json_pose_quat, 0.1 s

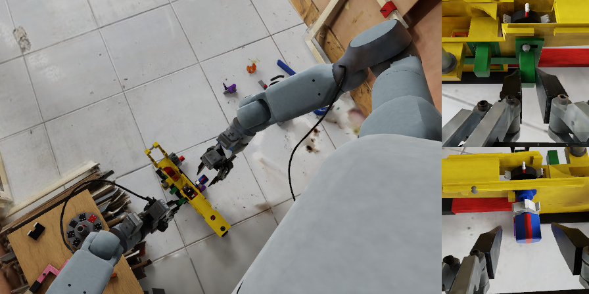R 326 -139 71, 13 63 -77, 98 -18 2, 51. L 345 -31 55, -14 -75 -64, -98 19 0, 14. Camera 124 44 1181, 19 -26 -95, -80 -60 0
{"right": {"position": [0.326, -0.139, 0.071], "rotation": [0.210, -0.719, -0.605, -0.270], "gripper": 0.051}, "left": {"position": [0.345, -0.031, 0.055], "rotation": [0.327, 0.579, -0.697, 0.268], "gripper": 0.014}}

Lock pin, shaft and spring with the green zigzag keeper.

{"right": {"position": [0.325, -0.153, 0.088], "rotation": [0.209, -0.719, -0.605, -0.270]}, "left": {"gripper": 0.000}}
